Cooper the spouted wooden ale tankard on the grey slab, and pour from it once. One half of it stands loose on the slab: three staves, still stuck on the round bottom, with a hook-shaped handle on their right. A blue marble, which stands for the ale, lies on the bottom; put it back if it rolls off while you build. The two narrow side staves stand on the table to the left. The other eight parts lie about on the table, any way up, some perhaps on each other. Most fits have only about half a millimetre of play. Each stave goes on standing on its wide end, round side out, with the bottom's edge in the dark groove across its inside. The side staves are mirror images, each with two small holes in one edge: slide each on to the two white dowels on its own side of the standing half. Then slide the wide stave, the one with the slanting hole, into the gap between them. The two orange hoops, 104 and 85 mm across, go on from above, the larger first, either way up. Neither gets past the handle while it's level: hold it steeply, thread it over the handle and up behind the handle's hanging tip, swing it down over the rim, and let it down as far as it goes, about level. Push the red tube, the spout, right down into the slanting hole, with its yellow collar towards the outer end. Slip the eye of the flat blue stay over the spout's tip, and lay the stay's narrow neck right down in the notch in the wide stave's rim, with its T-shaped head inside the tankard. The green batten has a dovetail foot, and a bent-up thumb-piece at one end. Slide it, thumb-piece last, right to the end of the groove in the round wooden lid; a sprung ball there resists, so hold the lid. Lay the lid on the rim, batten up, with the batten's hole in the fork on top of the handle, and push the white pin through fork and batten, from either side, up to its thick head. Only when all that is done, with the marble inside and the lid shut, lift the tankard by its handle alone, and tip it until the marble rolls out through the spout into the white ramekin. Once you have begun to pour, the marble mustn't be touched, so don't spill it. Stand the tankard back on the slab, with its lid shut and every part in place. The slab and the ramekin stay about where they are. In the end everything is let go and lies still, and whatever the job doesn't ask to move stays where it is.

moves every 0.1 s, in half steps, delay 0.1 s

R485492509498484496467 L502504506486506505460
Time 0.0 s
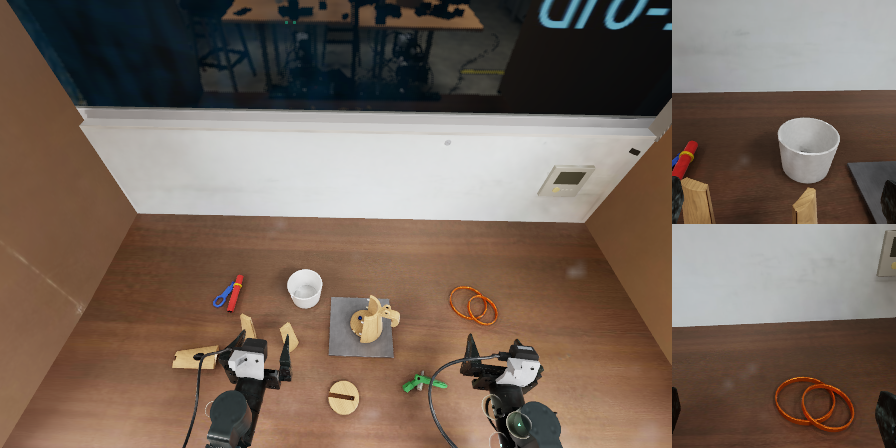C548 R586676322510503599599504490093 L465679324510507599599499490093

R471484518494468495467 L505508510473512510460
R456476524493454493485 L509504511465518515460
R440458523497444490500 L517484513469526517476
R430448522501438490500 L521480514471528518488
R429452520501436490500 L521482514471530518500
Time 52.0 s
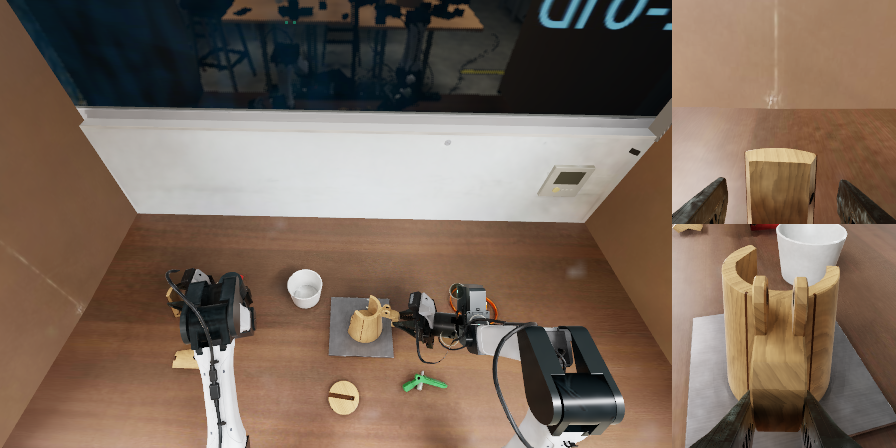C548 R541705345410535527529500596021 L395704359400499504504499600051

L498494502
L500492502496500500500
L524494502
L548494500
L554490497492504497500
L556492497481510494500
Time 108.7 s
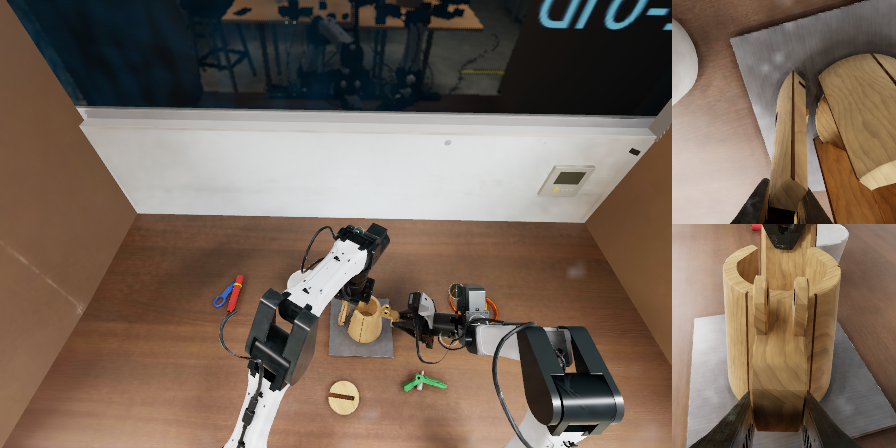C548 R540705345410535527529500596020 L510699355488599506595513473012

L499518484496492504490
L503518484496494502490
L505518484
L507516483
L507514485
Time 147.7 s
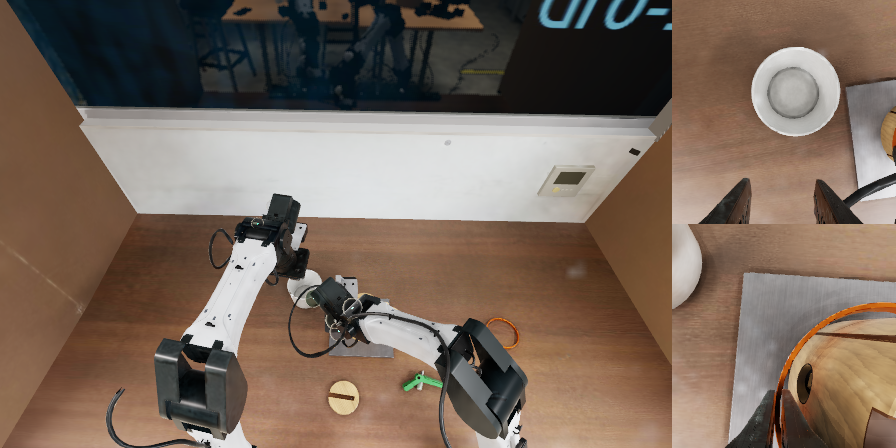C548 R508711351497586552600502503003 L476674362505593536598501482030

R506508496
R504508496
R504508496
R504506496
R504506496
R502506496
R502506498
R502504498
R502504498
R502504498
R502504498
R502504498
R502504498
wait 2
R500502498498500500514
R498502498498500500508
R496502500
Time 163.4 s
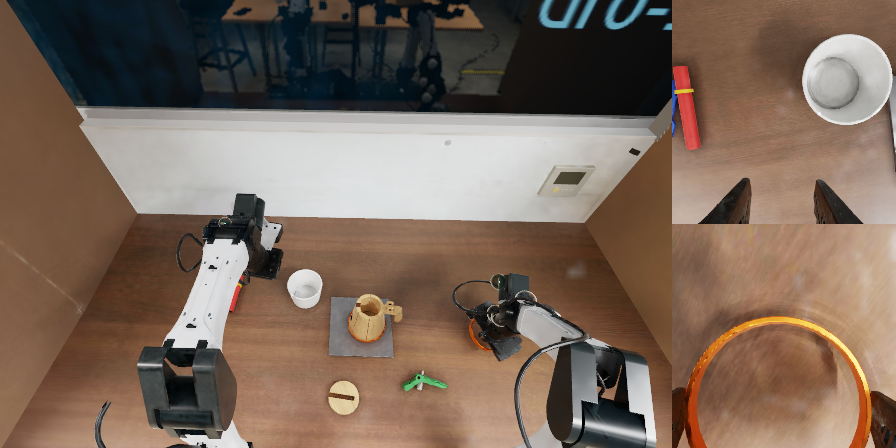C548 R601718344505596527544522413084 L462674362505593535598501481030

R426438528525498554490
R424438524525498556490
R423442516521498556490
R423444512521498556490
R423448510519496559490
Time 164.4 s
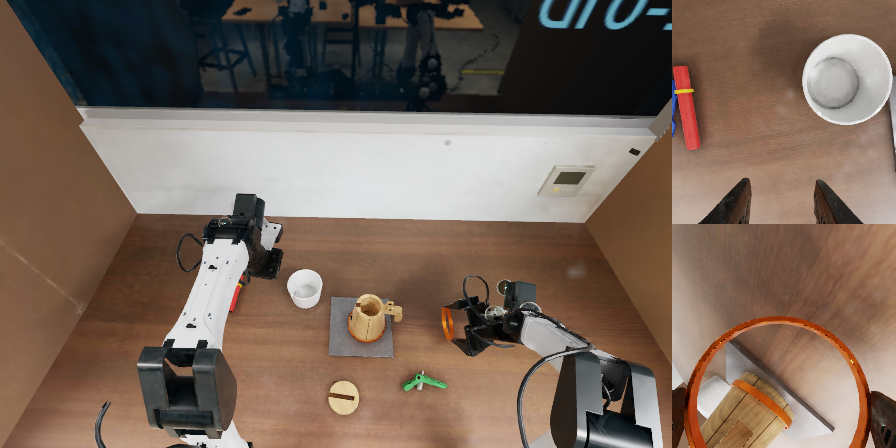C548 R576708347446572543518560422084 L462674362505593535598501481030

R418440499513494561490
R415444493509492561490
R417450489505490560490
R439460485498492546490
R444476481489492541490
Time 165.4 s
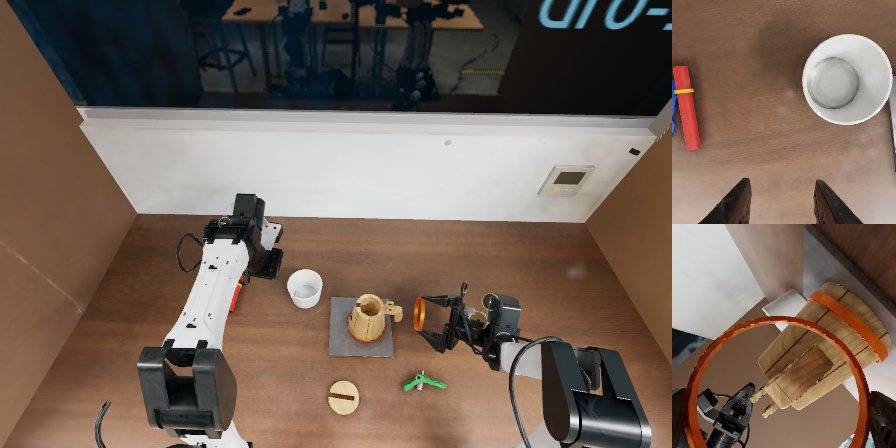C548 R556700349419532549488573433084 L462674362505593535598501481030

R477508494493496509490
R478506496497496506490
R478508496497496506490
R482504496496496504490
R488502497496498504490
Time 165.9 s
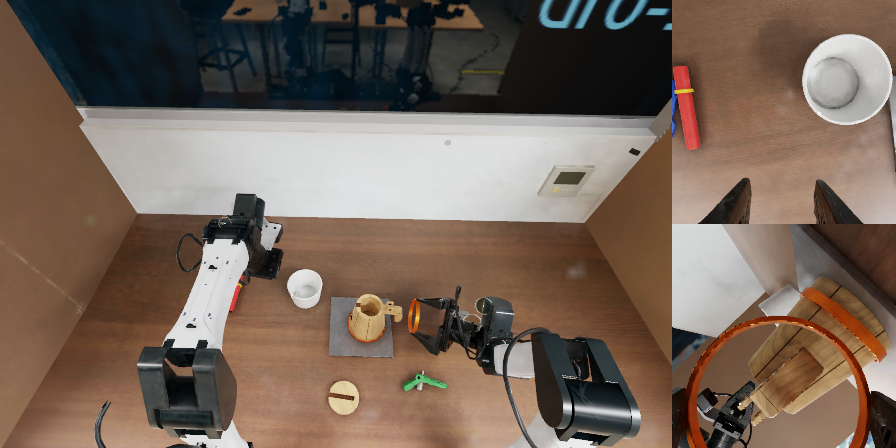C548 R553702348417530547486571431084 L462674362505593535598501481030

R490496499
R490496499
R490496499
R492496499
R494496499
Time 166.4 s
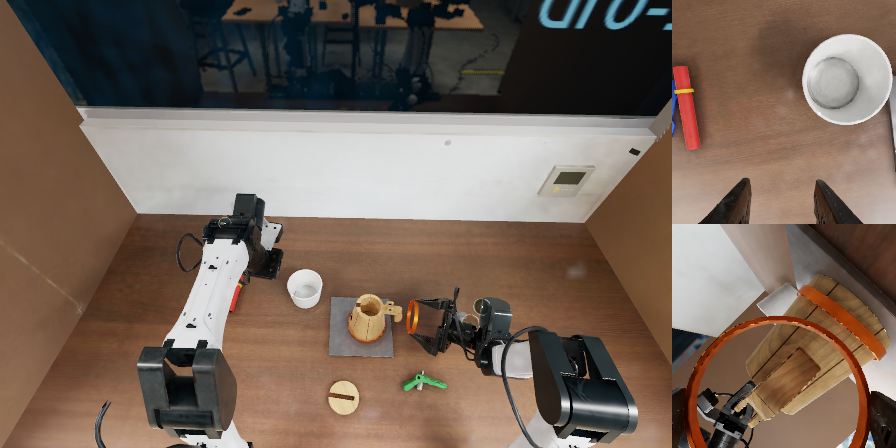C548 R553702348417529547486570430084 L462674362505593535598501481030

R496498500
hold
hold
hold
hold
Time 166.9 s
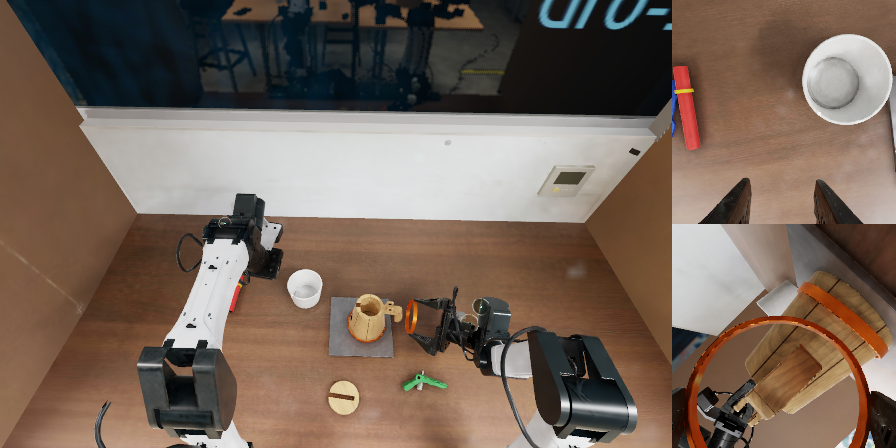C548 R552702348416529546486570430084 L462674362505593535598501481030

R488498501500498500490
R478498504500496500490
R470496506
R471496512498498498490
R471494518
R474492524502500498490
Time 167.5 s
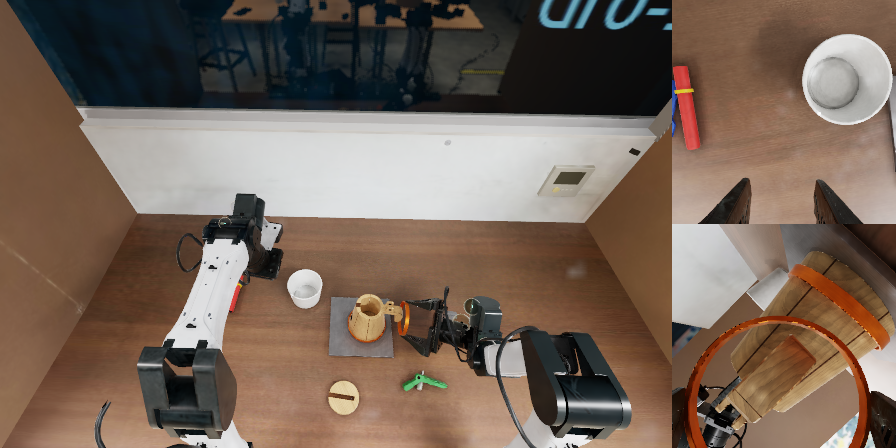C548 R546702347414529542489569429084 L462674362505593535598501481030

R478490526
R482488528504504498490
R488482525504506498490
R492476525504506498490
R498468526506506498490
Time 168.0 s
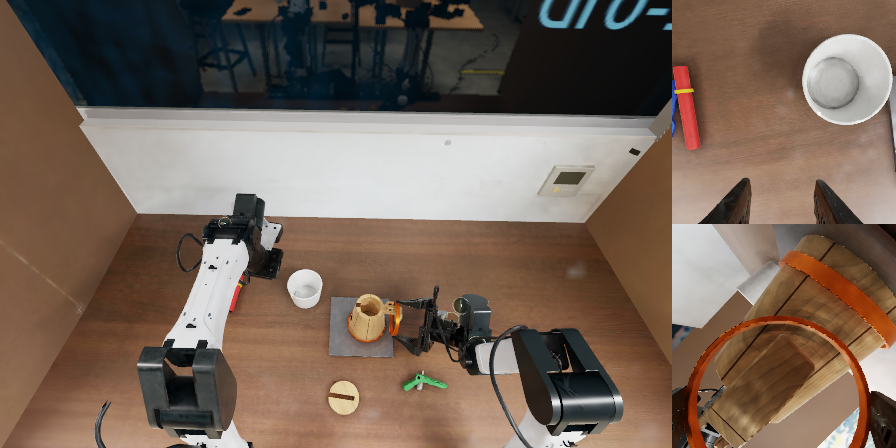C548 R541703347413530540490568427084 L462674362505593535598501481030

R498458526508506495490
R498450524510506495490
R498442524514504497490
R498446526513504493490
R496450524511504491490
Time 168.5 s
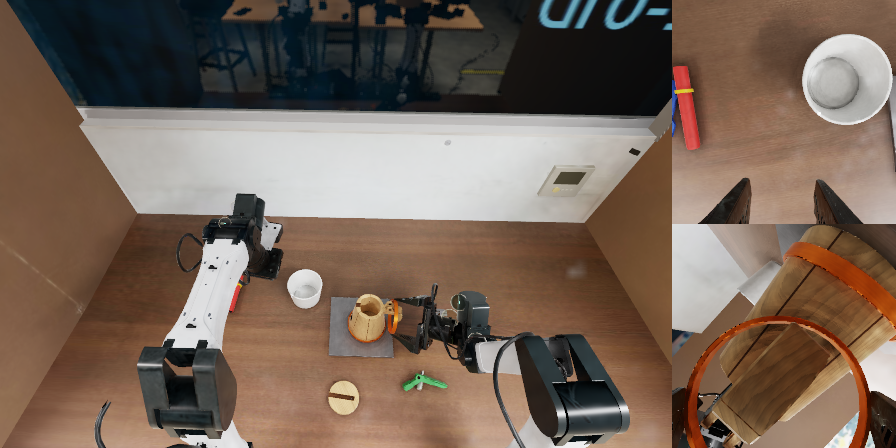C548 R540701347414533539490565425084 L462674362505593535598501481030

R496454524515504487490
R496456526519504484490
R498460526518502480490
R498460526518502478490
R498458528520502476490
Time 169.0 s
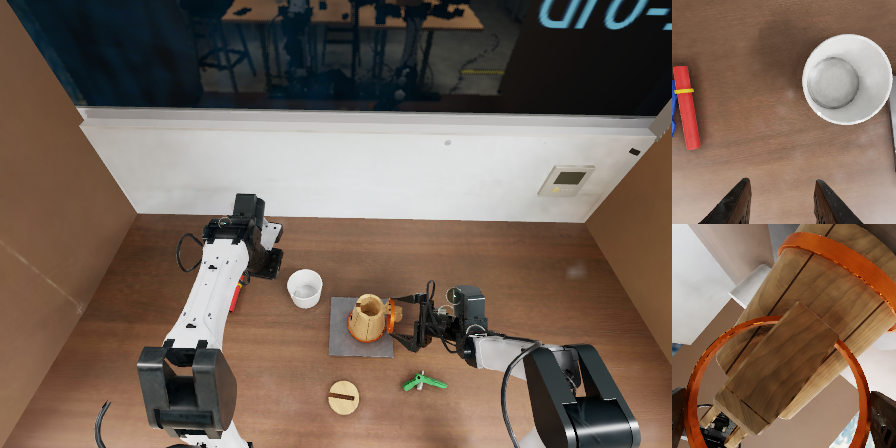C548 R538699347417541537495562422084 L462674362505593535598501481030

R496458528522502476490
R496460528522502476490
R498462528520502476490
R500462528520502476490
R500460528520502476490
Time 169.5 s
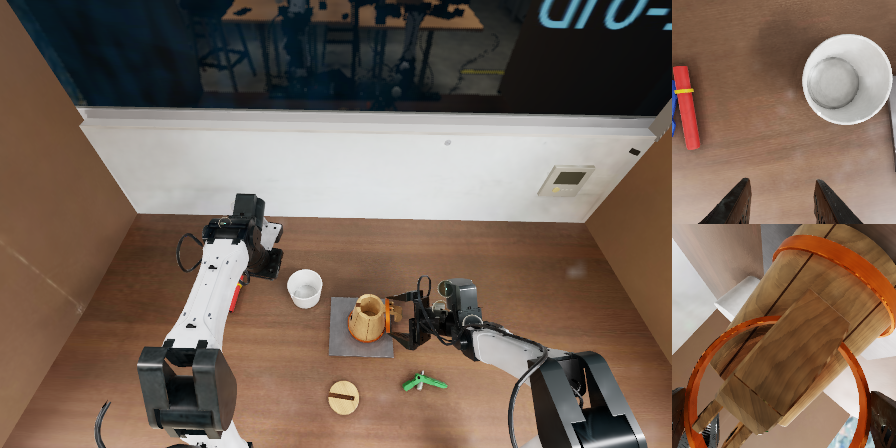C548 R536699347422552536505562421084 L462674362505593535598501481030

R498458528520502476490
R498458528520502476490
R500460528520502476490
R500460528520502474490
R500460528518502474490
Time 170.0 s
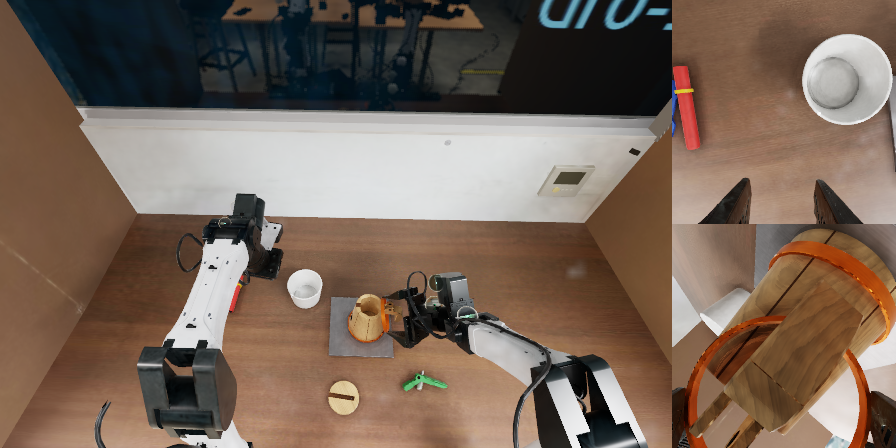C548 R535699347430562535514560421084 L462674362505593535598501481030

R500460528518502476490
R502460528518502476490
R502462526518502476490
R502462526518502476490
R500464524516502477490
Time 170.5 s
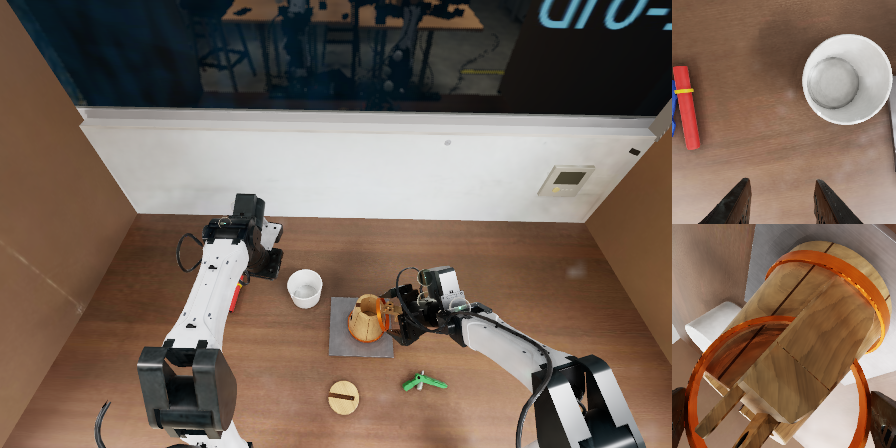C548 R533699348439571534523558422084 L462674362505593535598501481030

R500466524516502477490
R500466524514500477490
R500470522512500477490
R500474522512500477490
R500480522512502475490
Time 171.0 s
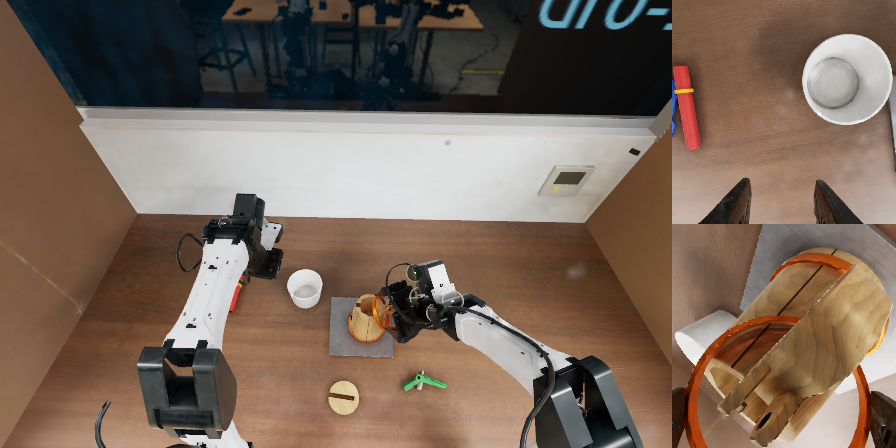C548 R532697348448578535531555423084 L462674362505593535598501481030

R502484522510502475490
R504486522508502481490
R506486520509500487490
R507484517509500491490
R505484518507500493490
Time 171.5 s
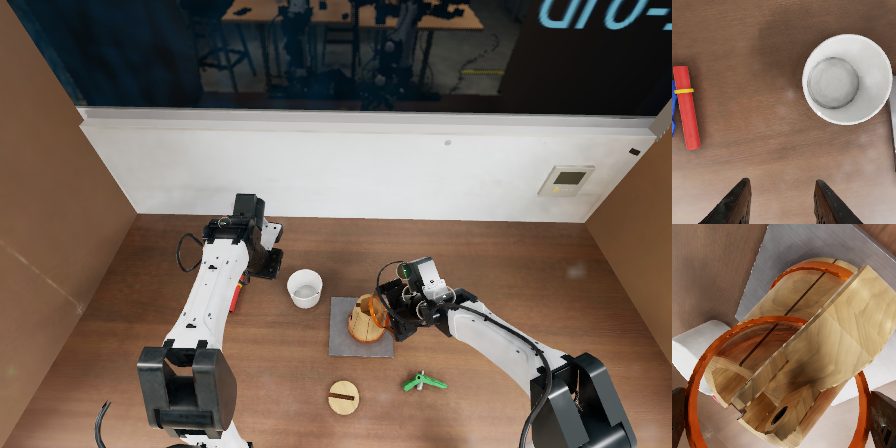C548 R531697349456582535536553423084 L462674362505593535598501481030

R505482518508500495490
R503482516508500495490
R503484514508500495490
R503490508
R502494504
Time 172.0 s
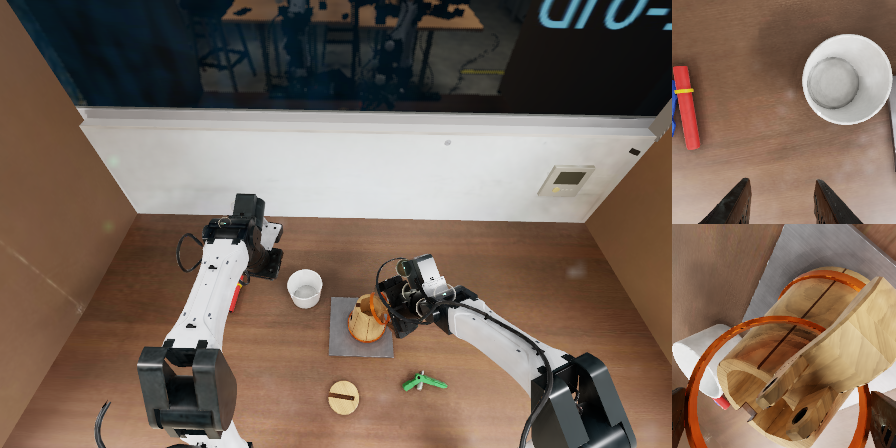C548 R532695350458582538538554425084 L462674362505593535598501481030

hold
hold
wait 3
R496498500500502496490
R494498501499502490490
R494500502499502484490
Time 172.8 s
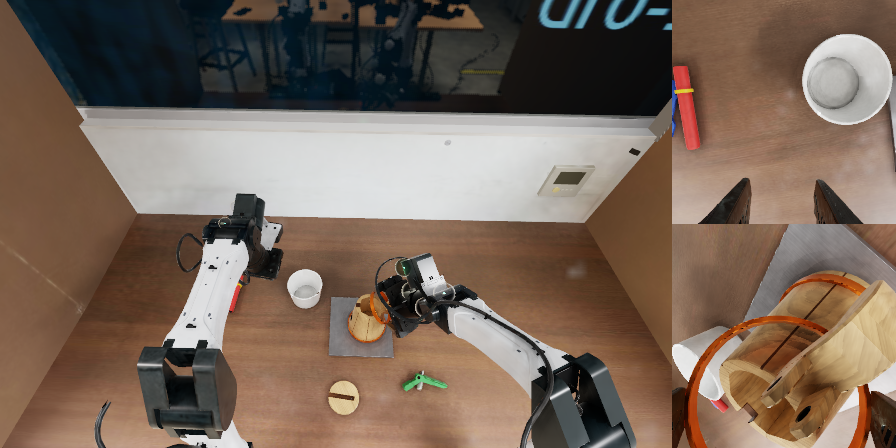C548 R531695350459583538539553425084 L462674362505593535598501481030

R497506506498504482490
R499512506496504480490
R499514506498506478490
R499512506498506478490
R501510508498506480490
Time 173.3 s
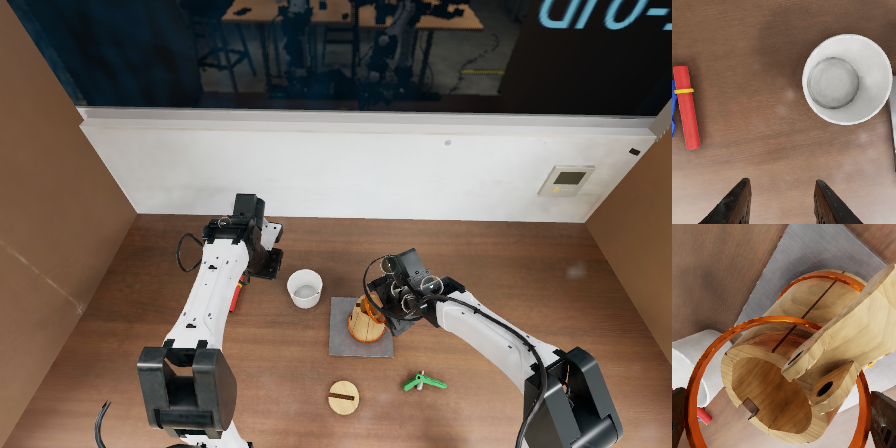C548 R529694350469588536546547425084 L462674362505593535598501481030

R503510508498506480490
R501512508498506480490
R499512508500506480490
R499512508500506480490
R501512508500508478490
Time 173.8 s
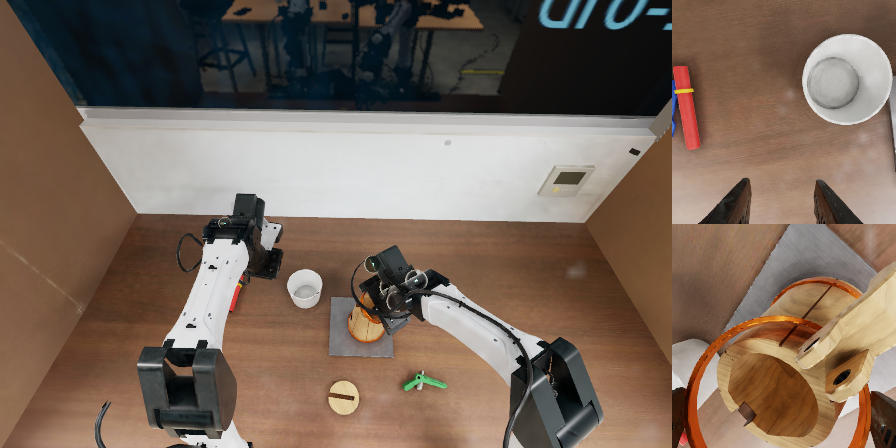C548 R527695350481592535553540425084 L462674362505593535598501481030

R499512508498508478490
R499512508500508480490
R497512508500508482490
R499512508500506480490
R499512508500506478490
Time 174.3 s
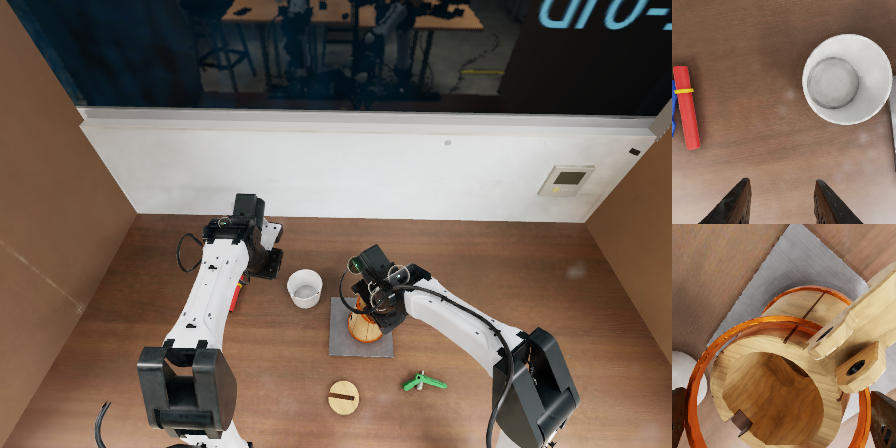C548 R526696351494594534557531424084 L462674362505593535598501481030

R499512506500506478490
R499512508500506482490
R499512508500506482490
R499512506500506482490
R499512506502506482490
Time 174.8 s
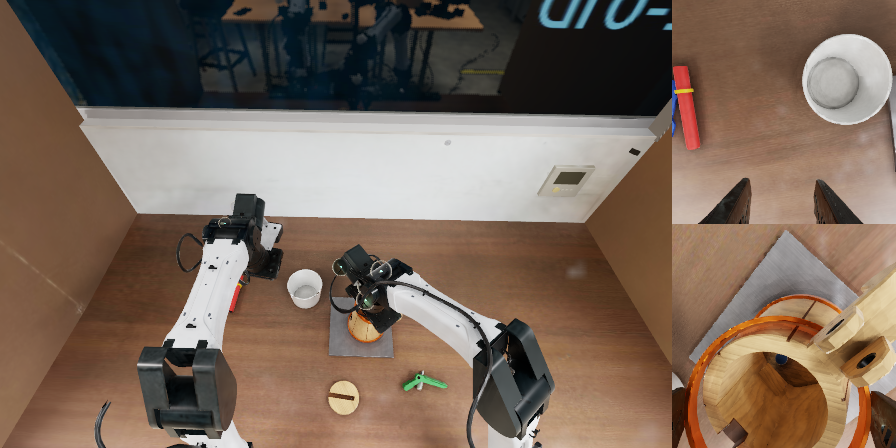C548 R525697351507594532561521424084 L462674362505593535598501481030

R501512506502506482490
R501512506502506482490
R501514506500506480490
R501514506500506480490
R501514506502506480490
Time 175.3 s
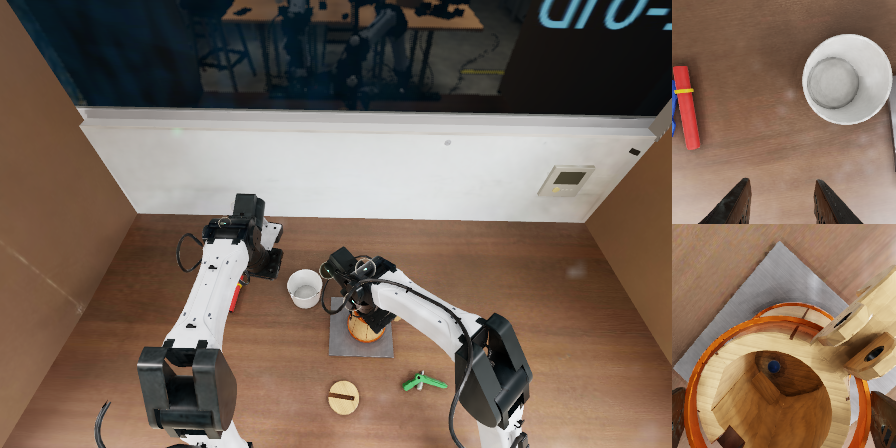C548 R525698351519593531564513424084 L462674362505593535598501481030

R501514506502506480490
R501514506502506480490
R501514506502506480490
R502514504502504480490
R502516504502504482490
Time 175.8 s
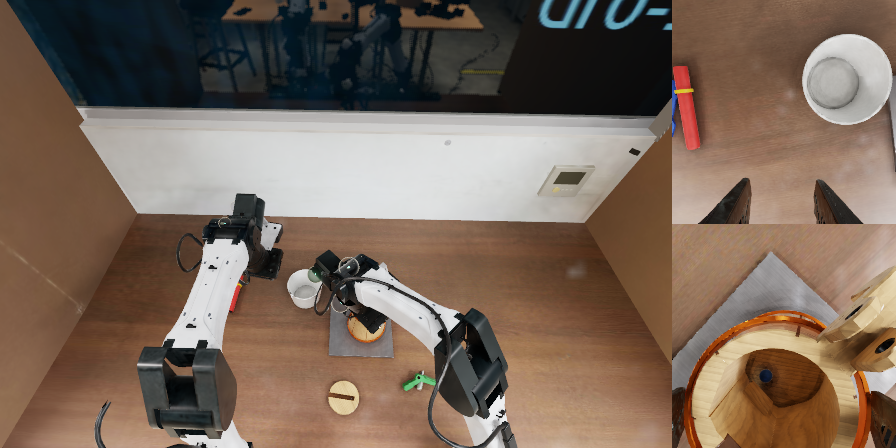C548 R524699351531590530564503424084 L462674362505593535598501481030

R502516504503504484490
R504520502503504488490
R504522502503504492490
R506524499503504494490
R510530495501504494490
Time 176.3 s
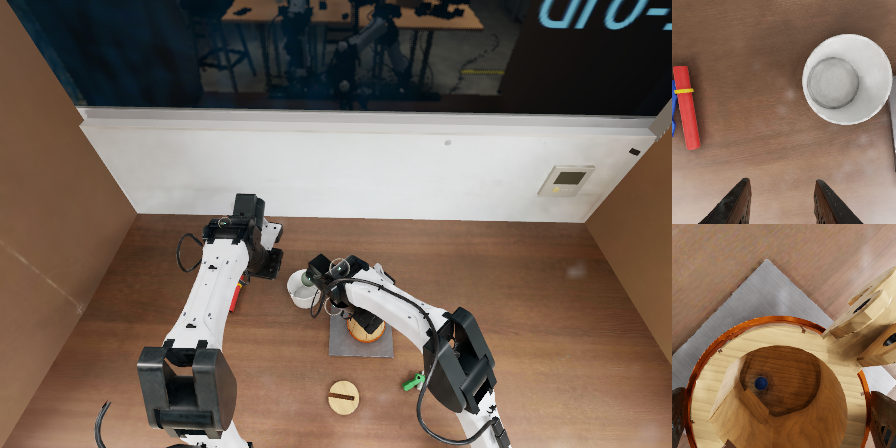C548 R524701351537588531565499424084 L462674362505593535598501481030

R511536493501504494490
R515540489499504494490
R511530491498506494490
R509518493498506496490
R506512498
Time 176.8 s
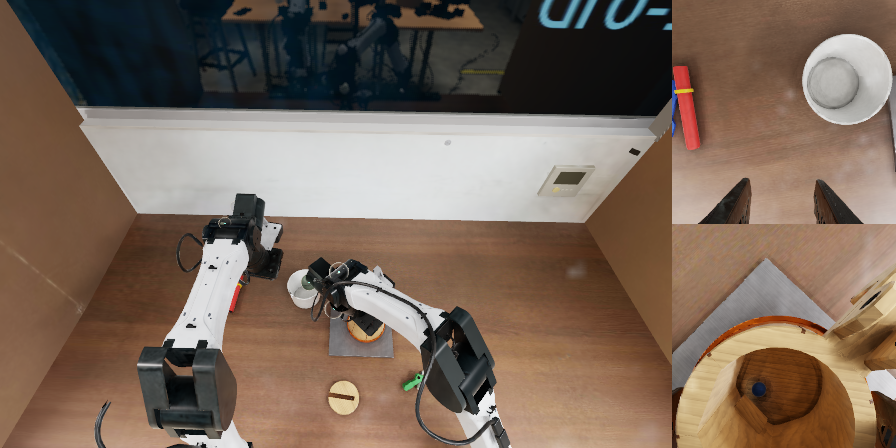C548 R524703352538587532565499424084 L462674362505593535598501481030

R504510502
R504510502
R504514500
R506516499
R506516499
